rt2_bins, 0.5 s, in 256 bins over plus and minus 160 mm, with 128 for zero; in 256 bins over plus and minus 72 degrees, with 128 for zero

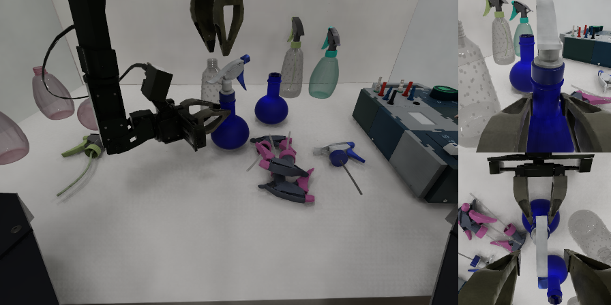R 326 15 215, -2 -2 -100, 83 55 -3, 44. L 322 12 86, 56 -83 -5, -83 -56 0, 27. Camera -116 -8 310, 80 1 -60, 1 -100 -1

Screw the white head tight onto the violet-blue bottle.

0 128 128 130 128 128 128 87 128 128 128 128 128 128 255
